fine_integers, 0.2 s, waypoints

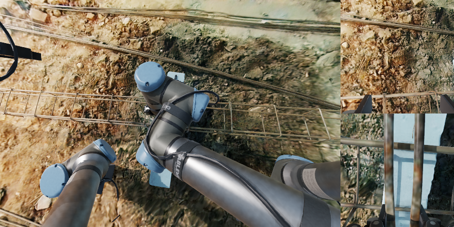R 316 52 91, 0 -1 -100, 11 -99 1, 40. L 373 452 372, 49 -1 -87, -1 -100 0, 87. Camera 142 -47 689, 30 11 -95, 14 -99 -7
31556,5163,9128,31270,1754,-76,3955,37268,45233,37224,30363,-130,7862,8728

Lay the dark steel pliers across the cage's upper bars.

31554,5156,10917,31316,1762,-38,33,37268,45234,37225,30363,-130,7862,8728
